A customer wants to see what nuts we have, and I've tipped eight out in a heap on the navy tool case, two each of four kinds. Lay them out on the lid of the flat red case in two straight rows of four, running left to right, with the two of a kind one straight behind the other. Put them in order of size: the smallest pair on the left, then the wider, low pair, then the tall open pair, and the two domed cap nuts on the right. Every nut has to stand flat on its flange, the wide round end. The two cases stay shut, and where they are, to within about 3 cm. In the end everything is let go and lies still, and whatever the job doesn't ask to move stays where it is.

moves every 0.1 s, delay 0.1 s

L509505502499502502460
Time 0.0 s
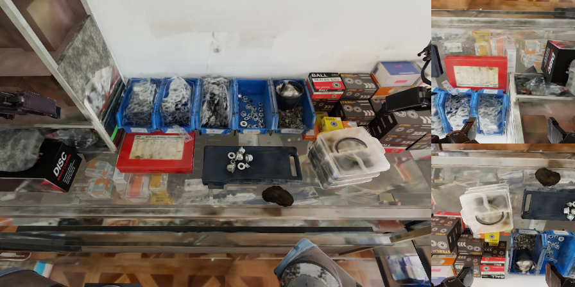C558 R592587324502587549400503499088 L407589323500588547400500500087

L518511503498505503460
L537522507495509507460
L553532510493514510490
L569542513491518513460
L580548514489521515474
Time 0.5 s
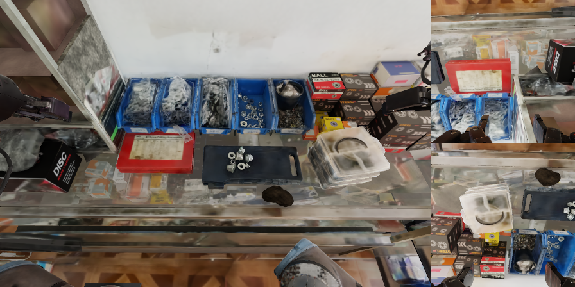C558 R592587324502587549400503499088 L415593325499590544400496507053

L584551515489522516485
L586552515488523515485
L588553515488523515500
L590554515487524515500
L591555515487525514500
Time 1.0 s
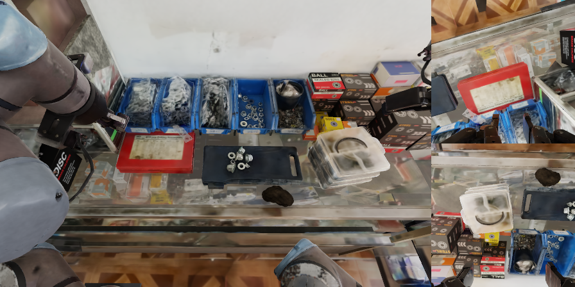C558 R592587324502587549400503499088 L439609330494594534406483530032

L593554516487526514500
L592553516486525513500
L590552516486525512500
L590553516486525511500
L591554516485525510500
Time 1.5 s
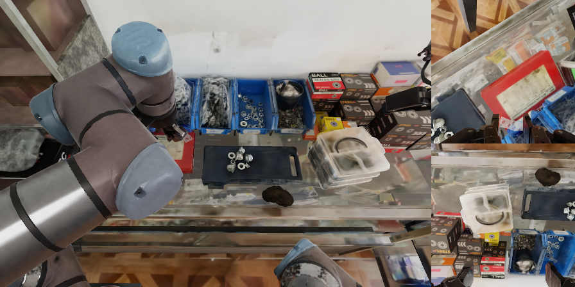C558 R592587324502587549400503499088 L467625335487597522421477556032

L593555516485526510500
L594555516484526509500
L592554516484526509500
L590553516484525508500
L590554516484525508500
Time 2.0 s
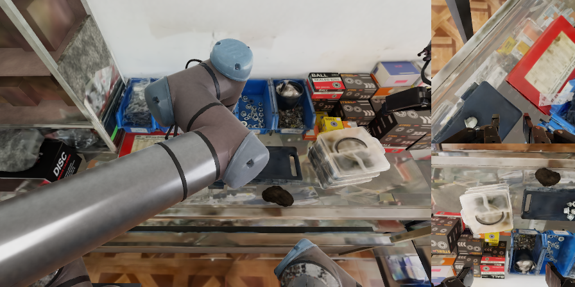C558 R592587324502587549400503499088 L494641340482598511441481578032

L591555516483526507500
L589554516483525506500
L587552515483524505500
L574545513486521504500
L561537511488517503500
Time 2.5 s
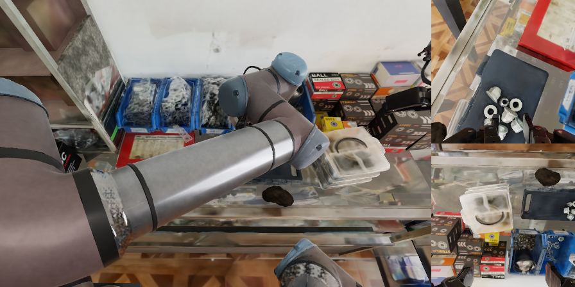C558 R592587324502587549400503499088 L521656345476597499465492593032

L542526507492512502500
L526516504495507502500
L514509502497504501500
L507505501
L504502500
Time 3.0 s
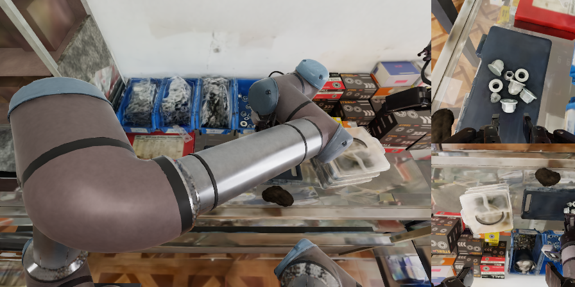C558 R592587324502587549400503499088 L533664348474596494476499597032

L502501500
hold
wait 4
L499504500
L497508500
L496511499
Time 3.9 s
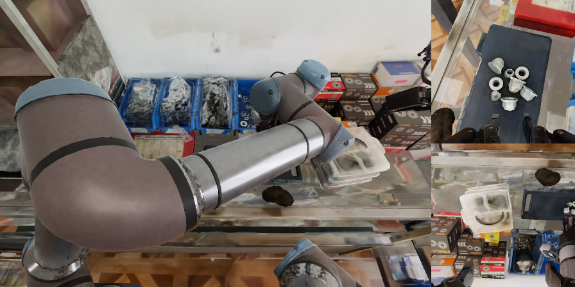C558 R592587324502587549400503499087 L534665348473596494477500597032

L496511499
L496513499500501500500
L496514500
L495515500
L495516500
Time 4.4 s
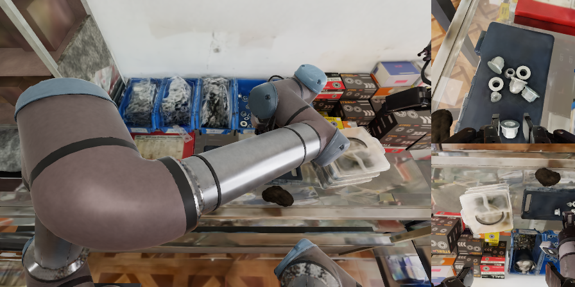C558 R592587324502587549400503499087 L533668347474596494477500597032

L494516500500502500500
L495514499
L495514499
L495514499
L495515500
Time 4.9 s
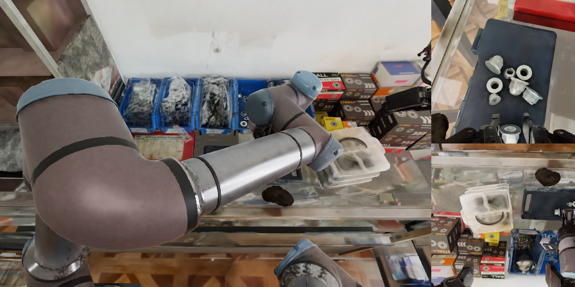C558 R592587324502587549400503499087 L532672347474596494479500598032

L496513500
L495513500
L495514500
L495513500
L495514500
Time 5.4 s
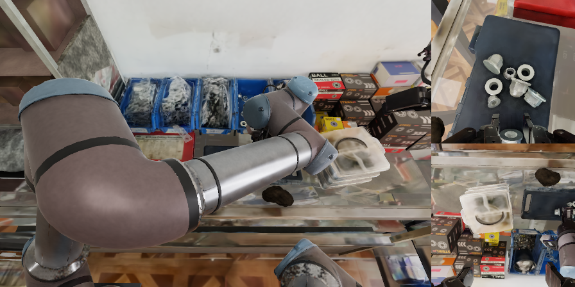C558 R592587324502587549400503499087 L531676347474596494479500598032

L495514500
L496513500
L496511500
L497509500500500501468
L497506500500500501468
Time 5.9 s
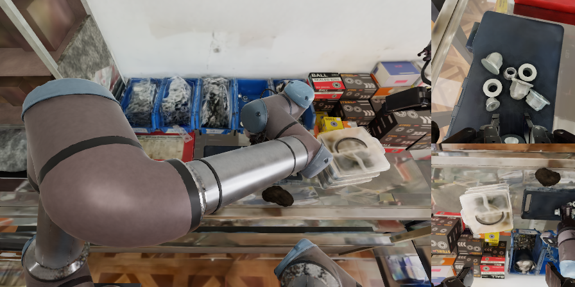C558 R592587324502587549400503499087 L530679347474596494479500598032

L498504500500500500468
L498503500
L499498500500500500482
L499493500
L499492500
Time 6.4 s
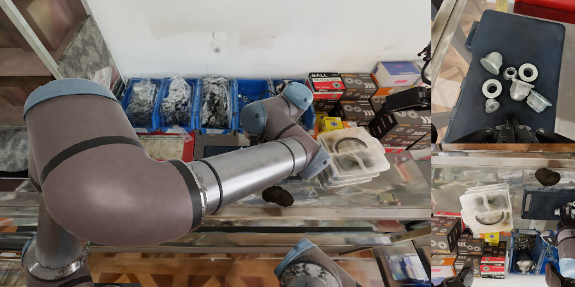C558 R592587324502587549400503499087 L529681347473596494479500598000

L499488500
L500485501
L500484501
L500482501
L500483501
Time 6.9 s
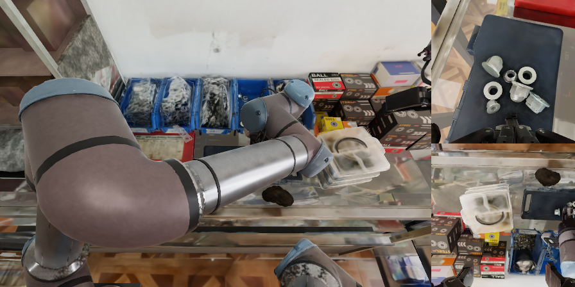C558 R592587324502587549400503499087 L529678346473596494479500598000

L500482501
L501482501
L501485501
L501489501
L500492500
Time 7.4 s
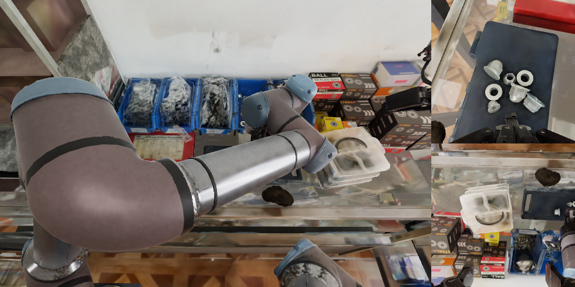C558 R592587324502587549400503499087 L529673347473596494479500598000

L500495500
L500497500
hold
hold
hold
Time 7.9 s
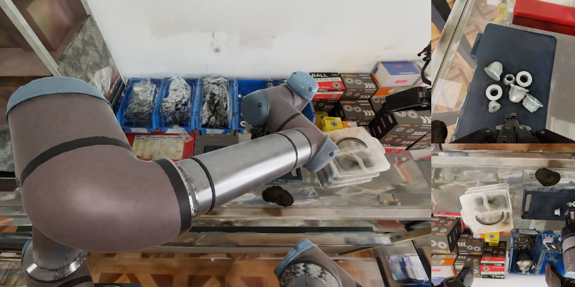C558 R592587324502587549400503499087 L529672347473596494479500598000

hold
hold
L508499500505502502539
L517497500510504505539
L526496500516506507539
L532496500519508509538
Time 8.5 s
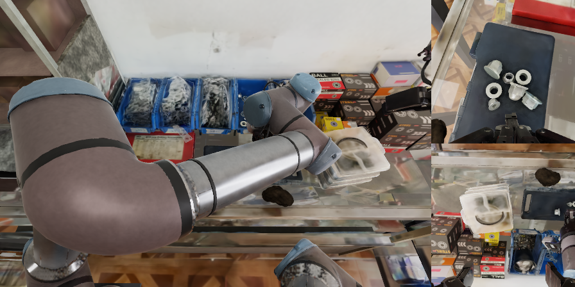C558 R592587324502587549400503499087 L531671347472596498481496598007

L527498500516507508524
L519499500511505506510
L511500499506503503500
L506501499503501502500
L503501499
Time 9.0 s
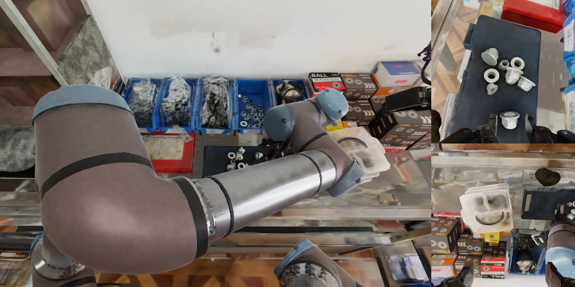C558 R592587324502587549400503499087 L538670347466593513487481597039

hold
hold
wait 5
L497505501
L495510502500499500500
L493517503
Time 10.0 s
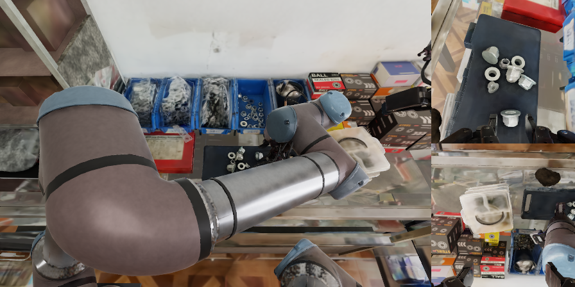C558 R592587324502587549400503499087 L538671347465593514488480597039

L490523504500498500500
L490524504
L491523504
L492519503
L494515502
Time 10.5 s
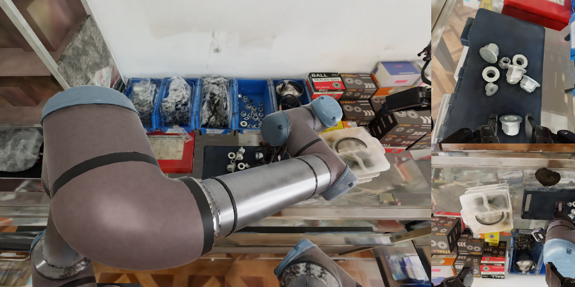C558 R592587324502587549400503499087 L536676348465593514486480597039

L496510501500500500461
L497507501500500500461
L498504500500500500461
L498503500
L499495500500500500470
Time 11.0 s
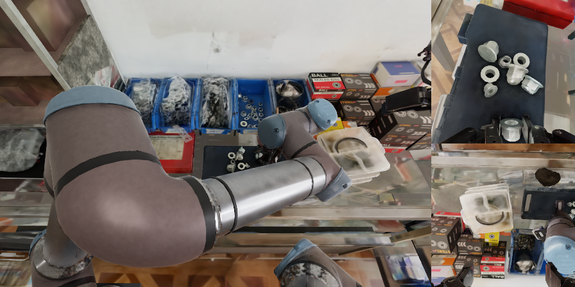C558 R592587324502587549400503499087 L535679348465593514486480597030

L499489500500500500470
L498483500500500500470
L499478500
L500481501
L500486500
L500491500
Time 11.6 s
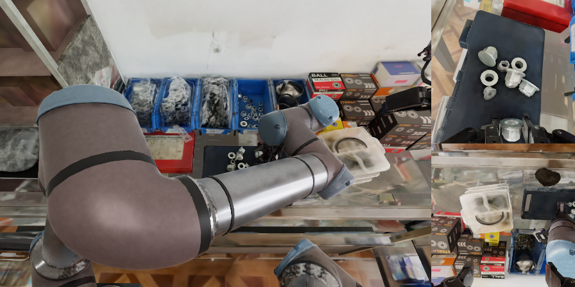C558 R592587324502587549400503499087 L534675348465593514486480597030

L500495500
L500496500
L501497501
L501498501
hold
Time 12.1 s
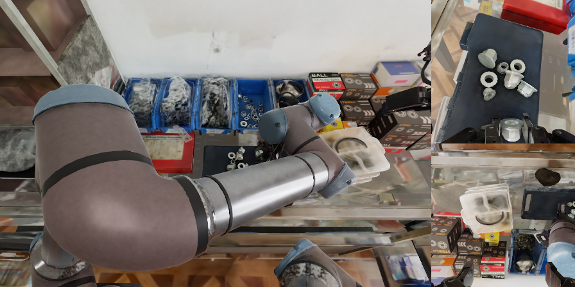C558 R592587324502587549400503499087 L534674348465593514486480597030

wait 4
L491495498500499497490
L482491496500497493490
L461481492501494483490
L442473489502492475490
L425468489503489467490
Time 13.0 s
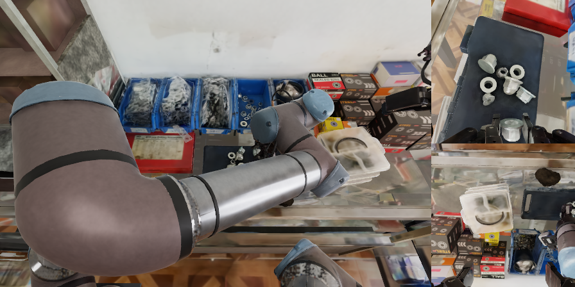C558 R592587324502587549400503499087 L530671348471595513482481597030

L413466489505488462490
L404469491507487457490
L397473493509486455490
L396479497511486455490
L395484500513485455490
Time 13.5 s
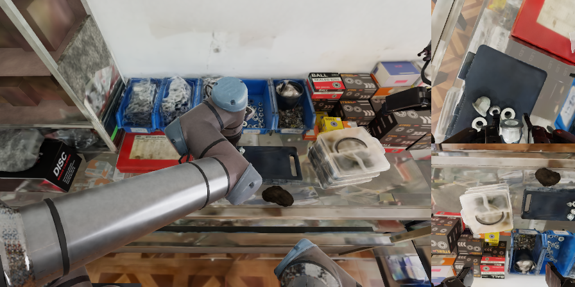C558 R592587324502587549400503499087 L502661345513597519461487591030

L397492505515486456490
L397497508516486457490
L398504512518486459490
L399508514519486460490
L405515516519487464490
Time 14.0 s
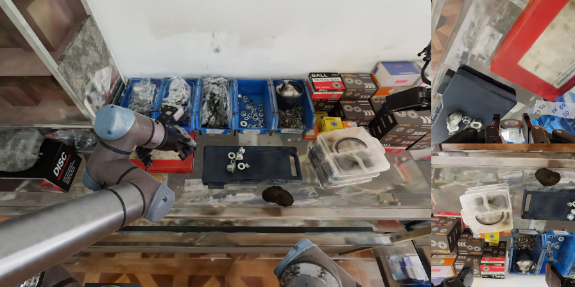C558 R592587324502587549400503499087 L474660348546581536445495583030

L411520517519488467490
L431527515516491475490
L448533513512493482490
L468537510507496489490
L482540509504497494490
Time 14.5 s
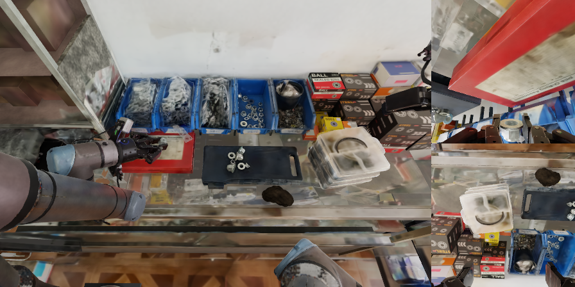C558 R592587324502587549400503499087 L450666354563555555434499576030

L491537508502499497490
L496534506
L498526504
L499519502
L500512500500500500514
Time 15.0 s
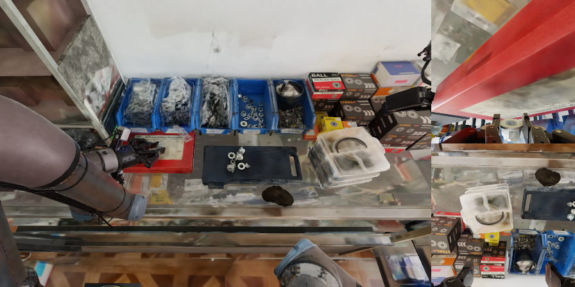C558 R592587324502587549400503499087 L447676357564551558433500574030

L500508500500500500507
L500505499499500500507
L500503499499500500507
L500502499
L500502499
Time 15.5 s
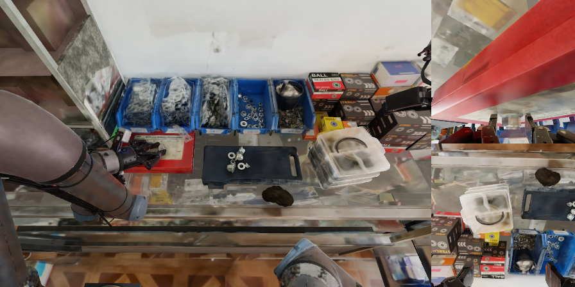C558 R592587324502587549400503499087 L447678357564551558433500574037

hold
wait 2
L499496499
L498492498
L498481494498498499500
L499471491496497498500
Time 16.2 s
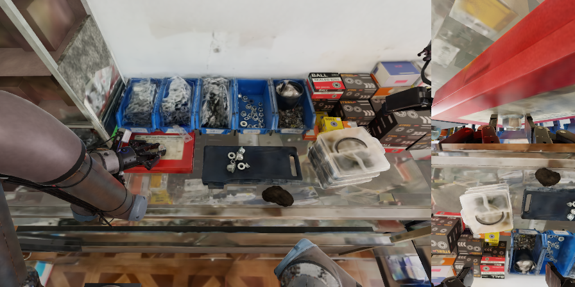C558 R592587324502587549400503499087 L447678356564552557433500574037

L515467487483489494505
L531465483471481490505
L551468479457471486505
L565472476448463484505
L576477473442455483500
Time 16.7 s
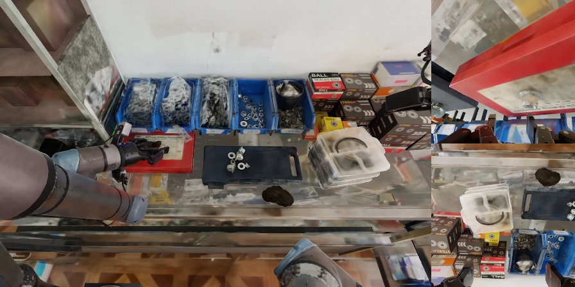C558 R592587324502587549400503499087 L453669353560559553424521562042

L583482471439449483500
L585488471440444485500
L588492471440440487500
L590498470441436490500
L592502469441432493500
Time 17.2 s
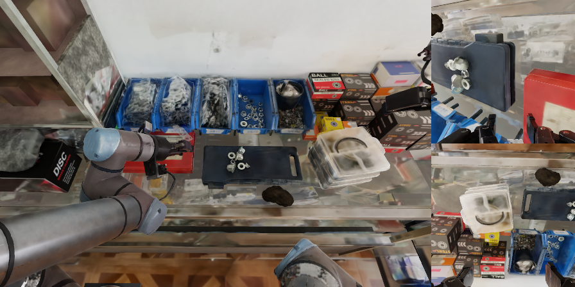C558 R592587324502587549400503499087 L475665346550578539416554499042

L594509469443428496500
L595514468445425499500
L585515471452432501500
L575517474459439503500
L557513480470453503500
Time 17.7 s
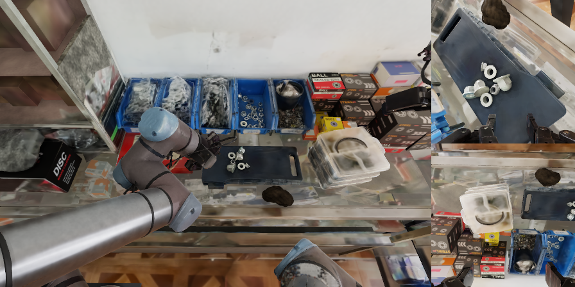C558 R592587324502587549400503499087 L498667339536591521441540430042

L539509486480468503500
L522505492489482502500
L511502496495491501500
L505500499498496501500
L503500500
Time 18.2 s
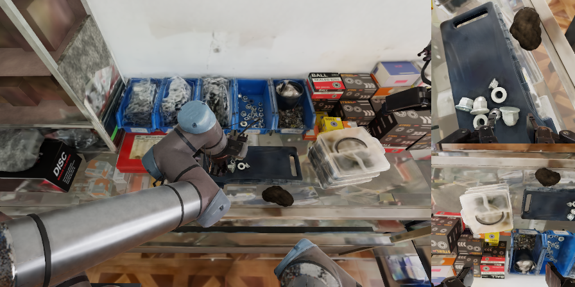C558 R592587324502587549400503499087 L509670335528595512468521408042

hold
hold
hold
hold
hold
L501504500
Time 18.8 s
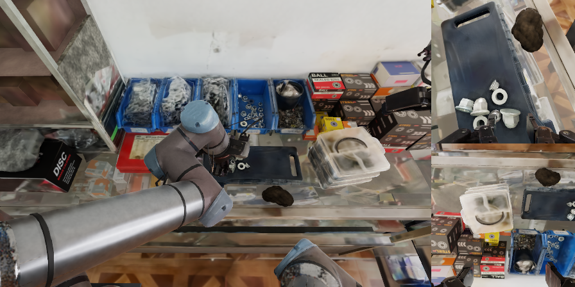C558 R592587324502587549400503499087 L510670335527596512469520407042

L503508500500501499500
L504514500
L505518500
L505520500
L506521501
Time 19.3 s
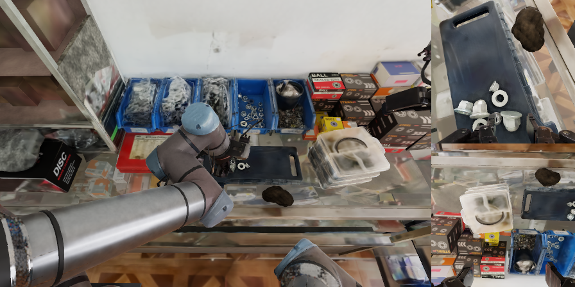C558 R592587324502587549400503499087 L511673335528595512468521408042

L505519501
L505518501
L504515500
L503512500
L502509500500500500460
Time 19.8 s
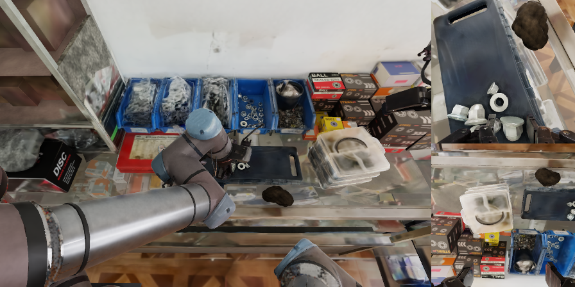C558 R592587324502587549400503499087 L513678336528595512468521408042

L501506499500500500460
L500504499500500500460
L500503499
L499498499500500501469
L499493499499500501469
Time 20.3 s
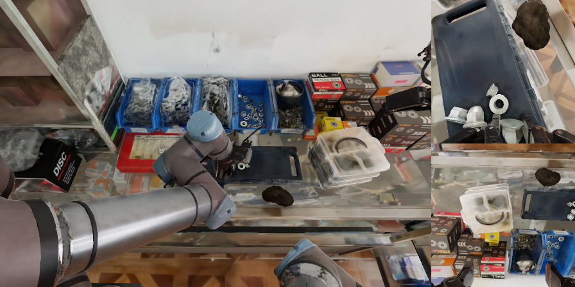C558 R592587324502587549400503499087 L513679336528595512468521408031

L499484499499500501469
L499475499
L500472500
L500473500
L500480500
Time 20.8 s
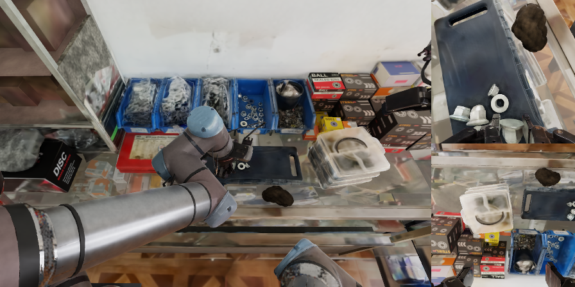C558 R592587324502587549400503499087 L513675336527596511467520408031

L500486501
L500492501
L501495501
L501497500
L501497500
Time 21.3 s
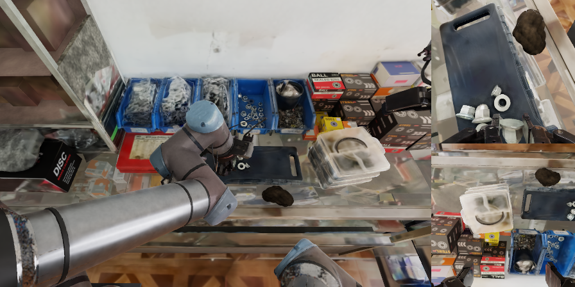C558 R592587324502587549400503499087 L513671336527596511467520408031

L500498500
hold
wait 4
L491499502504502504490
L482498503508504509490
L462496507516509519490
